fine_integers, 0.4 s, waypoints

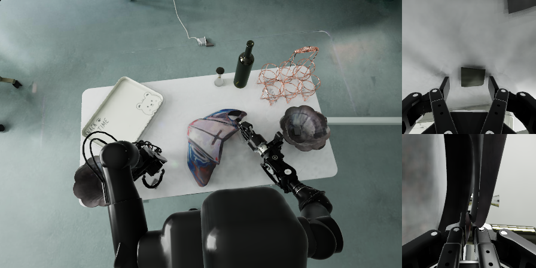R 478 -148 66, 86 47 -20, 19 6 98, 10. L 348 295 10, 30 25 -92, -64 77 0, 63. Camera 74 49 1166, 31 -1 -95, -8 -100 -1
47842,-14751,6557,10806,17301,14549,996,34844,29473,956,-9403,25932,1845,6275

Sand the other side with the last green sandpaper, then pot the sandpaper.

47449,-14949,5611,10914,17549,14346,0,34442,29349,1401,-9440,26034,1797,4460
